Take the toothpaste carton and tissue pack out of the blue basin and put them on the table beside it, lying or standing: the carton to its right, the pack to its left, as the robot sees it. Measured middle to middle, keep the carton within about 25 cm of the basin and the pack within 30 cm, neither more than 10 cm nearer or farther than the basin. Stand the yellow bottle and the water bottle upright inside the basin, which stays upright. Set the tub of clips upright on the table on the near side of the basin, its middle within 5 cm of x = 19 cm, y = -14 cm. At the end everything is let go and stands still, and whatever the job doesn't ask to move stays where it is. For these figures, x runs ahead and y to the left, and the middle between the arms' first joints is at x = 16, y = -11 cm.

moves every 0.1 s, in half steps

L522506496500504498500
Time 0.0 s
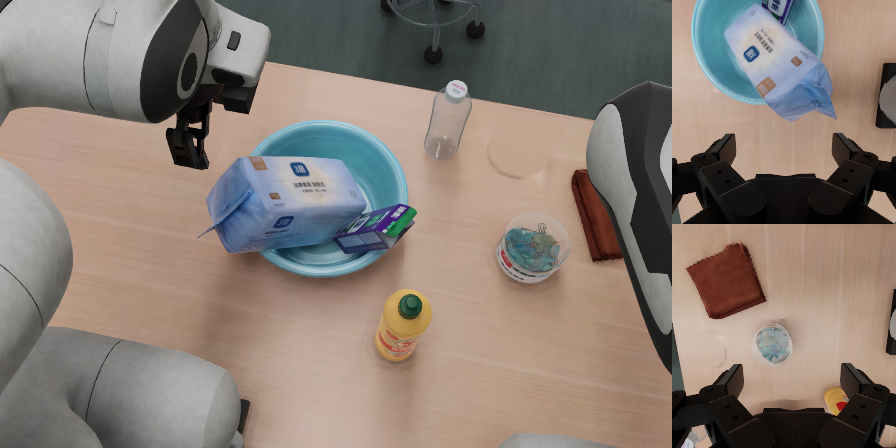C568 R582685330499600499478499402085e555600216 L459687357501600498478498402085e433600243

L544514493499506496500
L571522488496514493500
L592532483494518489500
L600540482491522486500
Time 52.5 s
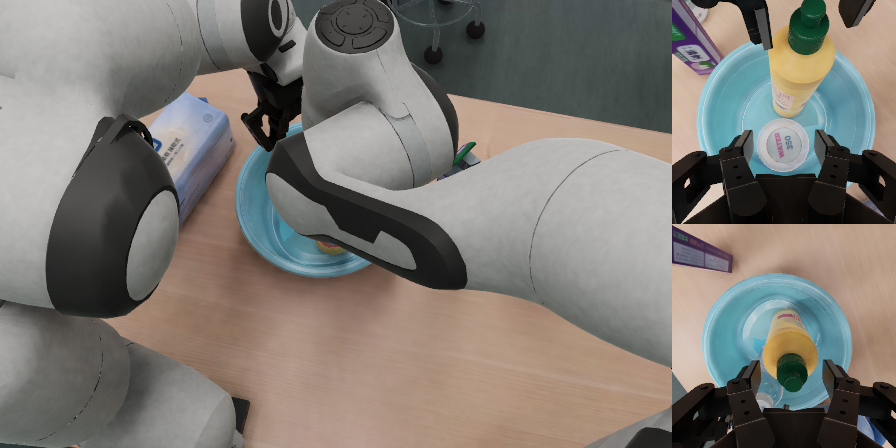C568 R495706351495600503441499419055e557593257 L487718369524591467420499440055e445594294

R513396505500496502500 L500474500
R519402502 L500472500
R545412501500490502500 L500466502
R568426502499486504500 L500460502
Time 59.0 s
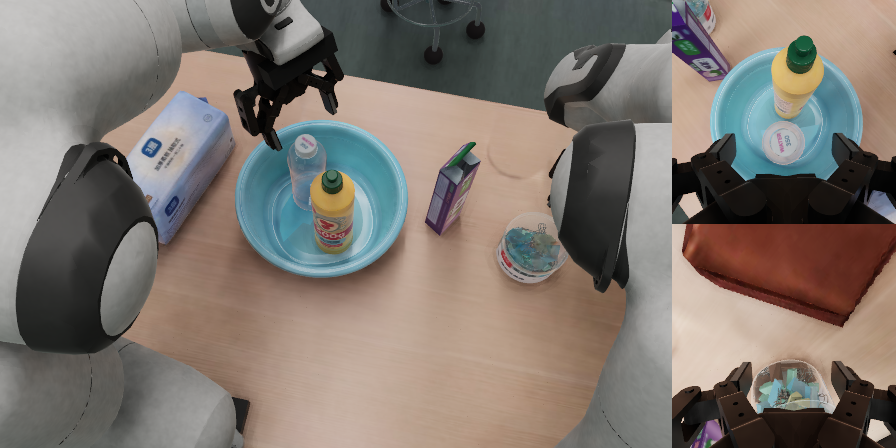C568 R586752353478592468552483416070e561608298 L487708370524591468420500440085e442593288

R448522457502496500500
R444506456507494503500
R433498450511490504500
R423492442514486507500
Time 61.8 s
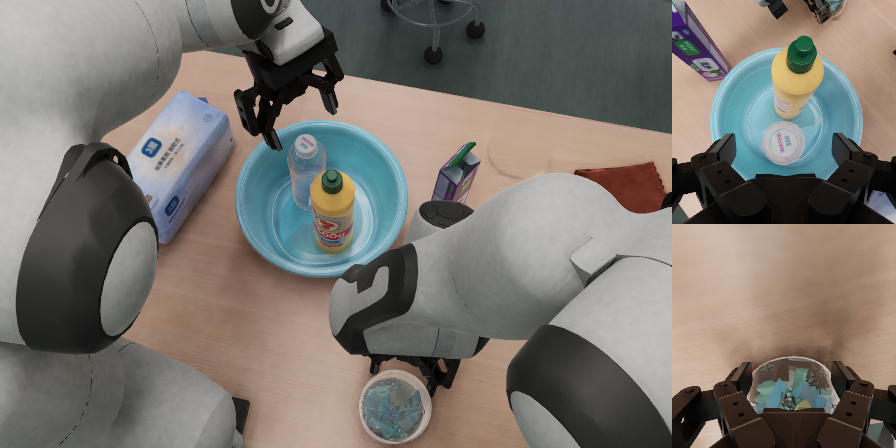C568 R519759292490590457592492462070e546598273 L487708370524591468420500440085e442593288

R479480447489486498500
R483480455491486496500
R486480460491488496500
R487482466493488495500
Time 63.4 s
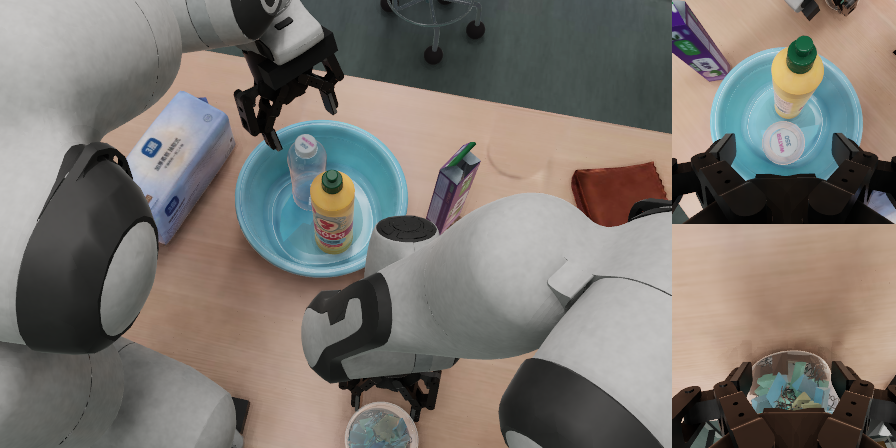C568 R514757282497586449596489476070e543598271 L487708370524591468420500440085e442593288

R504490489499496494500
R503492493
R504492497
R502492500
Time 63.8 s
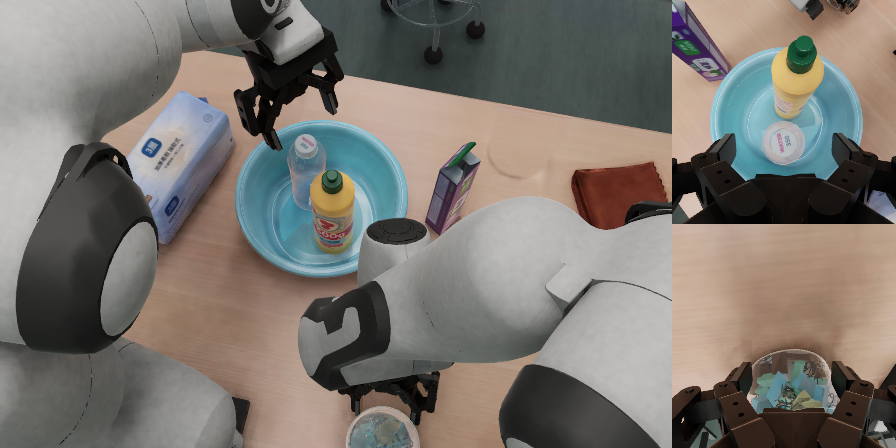C568 R514757281500586449596486478070e543597271 L487708370524591468420500440085e442593288

R502494502
R504496501
R504498501
R504500499
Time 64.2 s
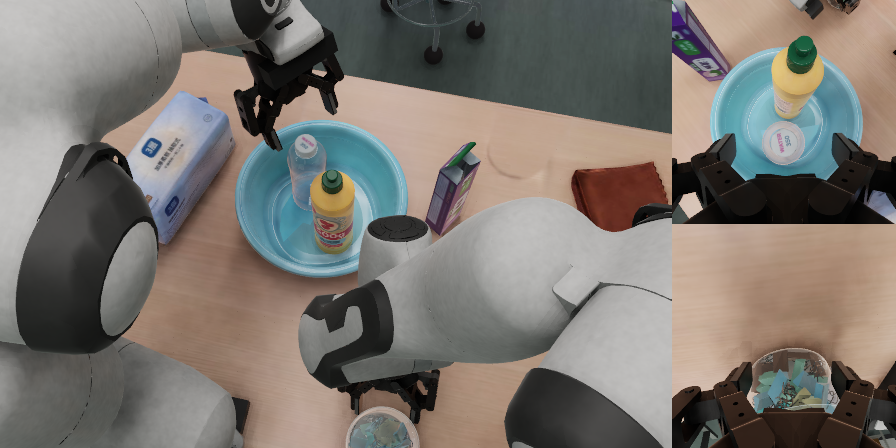C568 R513756281500586449596487477070e544597270 L487708370524591468420500440085e442593288

R505500497
R505502497
R504502497
hold
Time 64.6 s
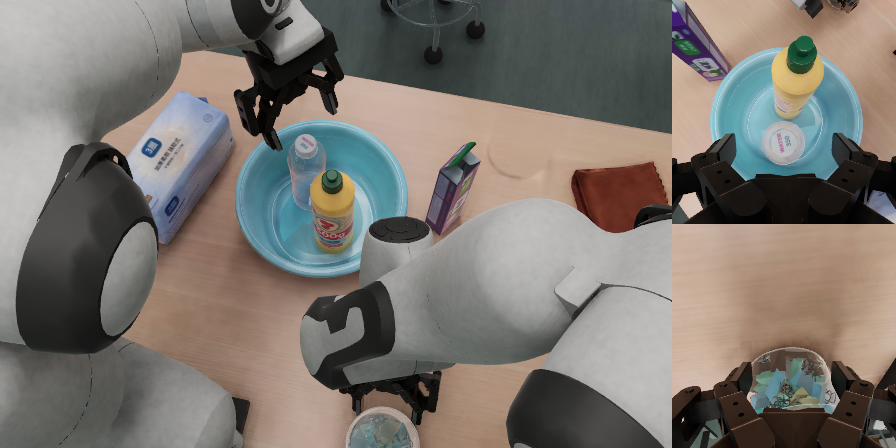C568 R514756281500586449596486477070e544597270 L487708370524591468420500440085e442593288

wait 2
R503480516
R506460531
R503422546
R499390555
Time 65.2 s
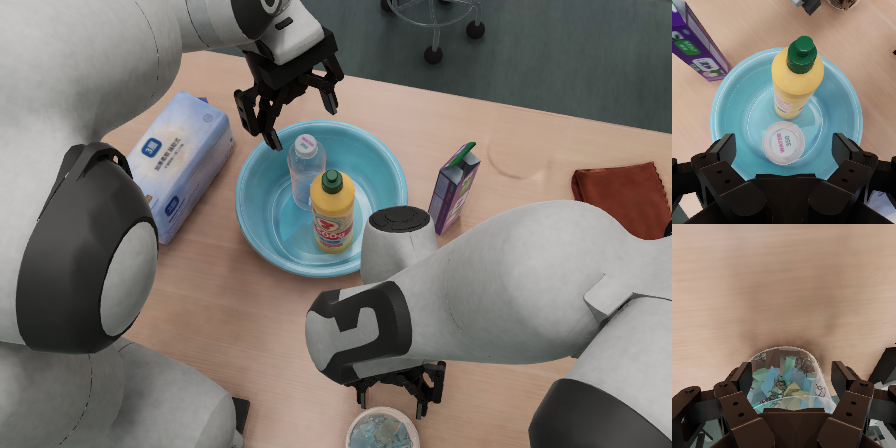C568 R516751284502586449597485479070e549595266 L487708370524591468420500440085e442593288

R488370549499504504500
R483364538501506504500
R482380524501504504515
R486400513500502502515
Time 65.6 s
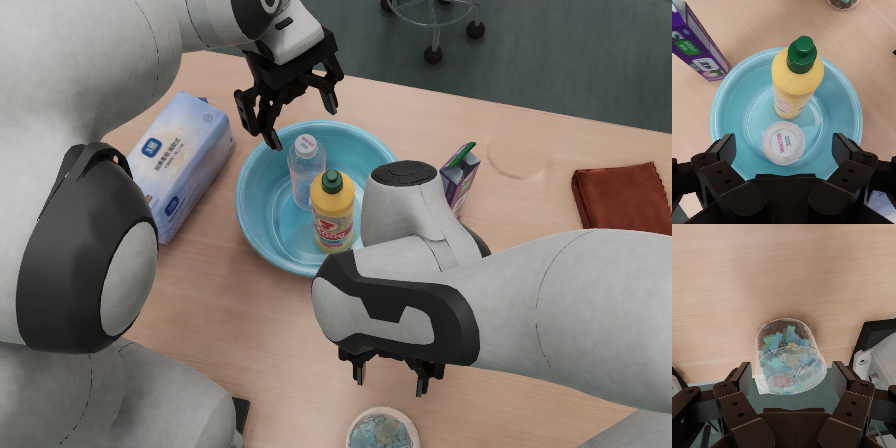C568 R514733288500586449597487478077e561593253 L487708370524591468420500440085e442593288

R491436508500502500515
R496468509
R498488511
R500498510
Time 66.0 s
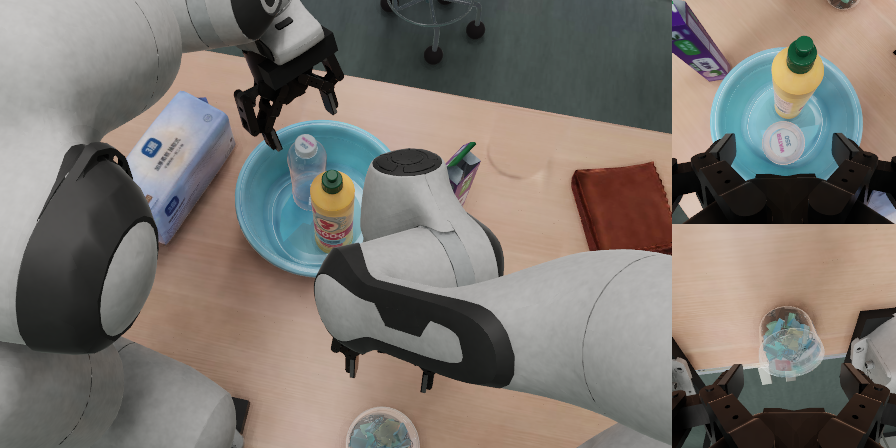C568 R513727288499587450597488477085e566593247 L487708370524591468420500440085e442593288

R502500510
R502500510
R500500510
R498502509
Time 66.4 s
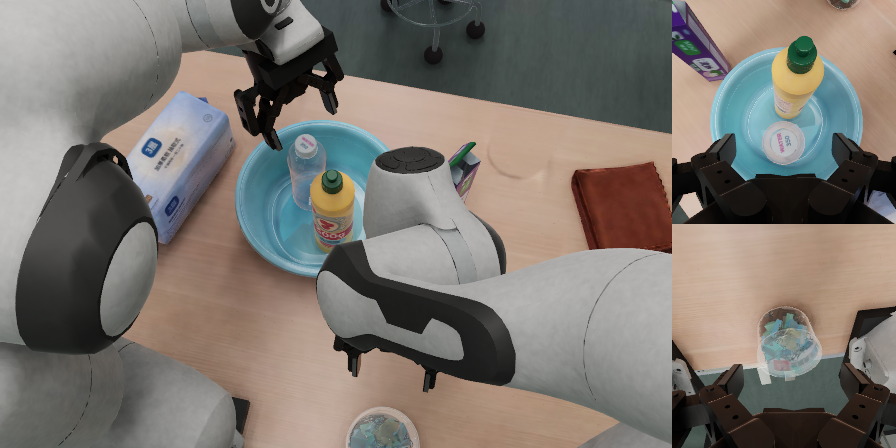C568 R514726289499587450596487476085e566593247 L487708370524591468420500440085e442593288

R495502507
R495504505
R496504503
R498504502
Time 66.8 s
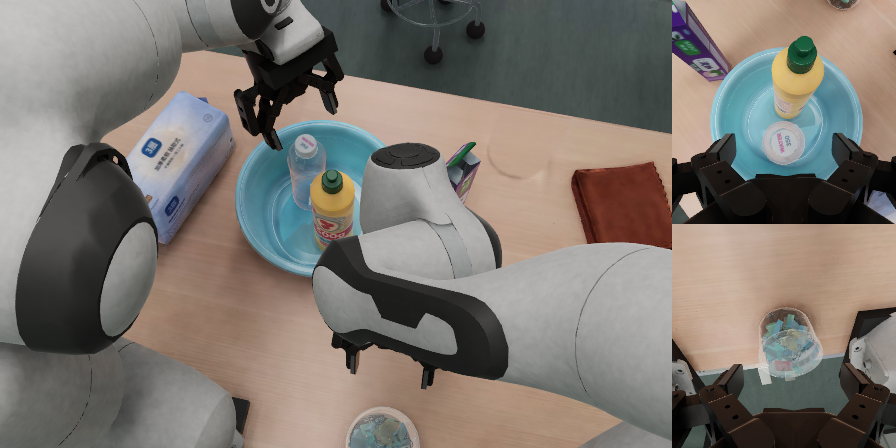C568 R513727289500586449596486477085e565592248 L487708370525591468420500440085e442593288

R498504500
hold
hold
hold
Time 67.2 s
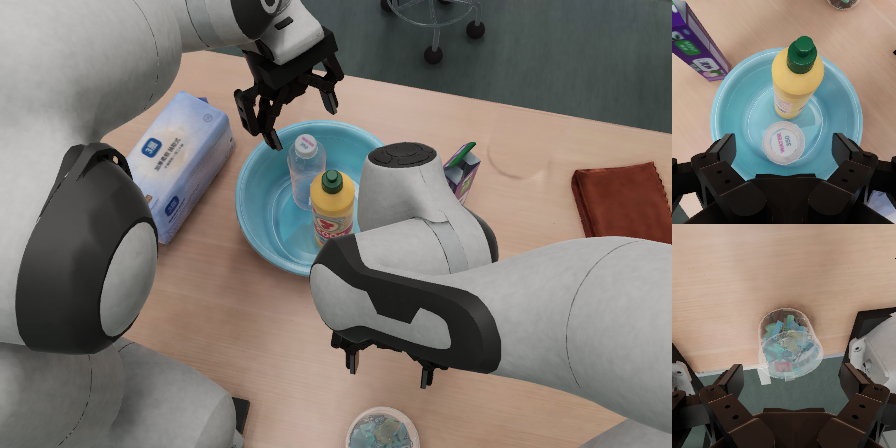C568 R513727289500586449596486477085e564592249 L487708370525591468420500440085e442593288

hold
hold
hold
hold
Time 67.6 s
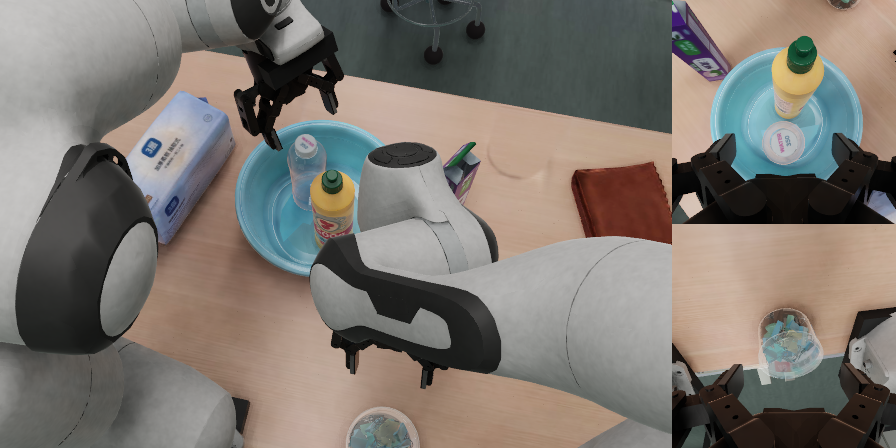C568 R513727289500586449596486477085e564592249 L487708370525591468420500440085e442593288

hold
hold
hold
hold
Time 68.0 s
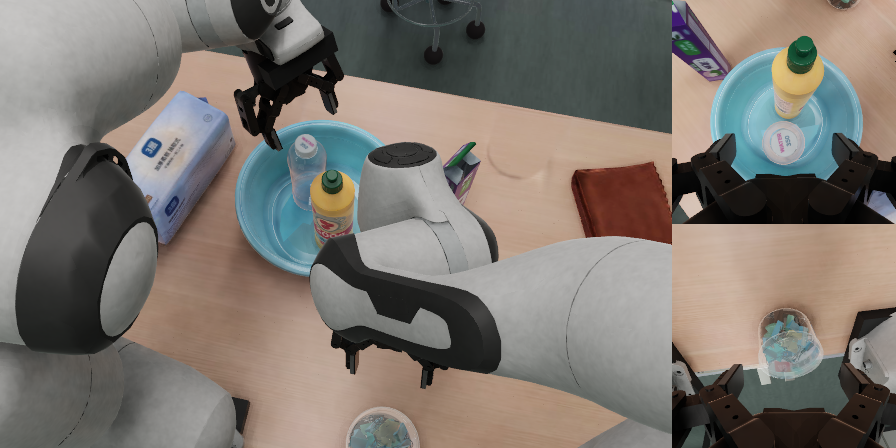C568 R513727289500586449596486477085e564592249 L487708370525591468420500440085e442593288

hold
hold
hold
hold
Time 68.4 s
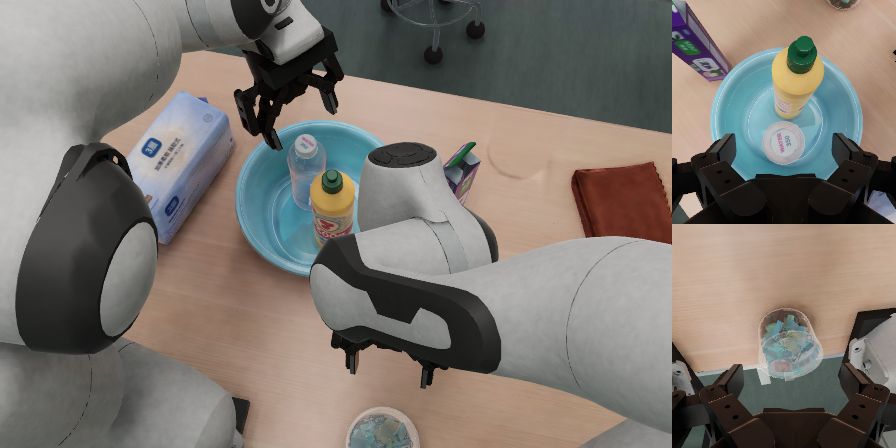C568 R513727289500586449596486477085e564592249 L487708370525591468420500440085e442593288

done
